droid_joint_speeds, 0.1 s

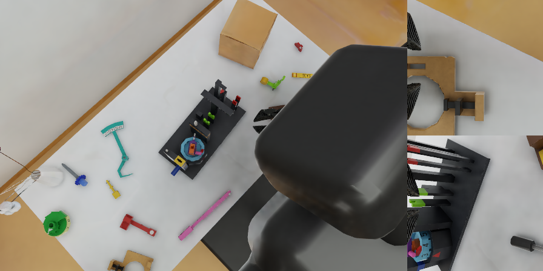R joints -8 -72 87 -123 140 4 34, 180 -154 159, 55 43 -72, -61 80 2, 17. L joints 25 27 30 -89 35 75 -2, 98 514 26, 1 0 -100, 46 -89 0, 41. Camera 140 119 1049, 14 -14 -98, -70 -71 0

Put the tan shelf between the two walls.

[0.00, 0.00, 0.00, 0.00, 0.00, 0.00, 0.00, 0.80, -0.03, 0.01, -0.06, 0.10, 0.00, -0.08, 0.00, 0.56]
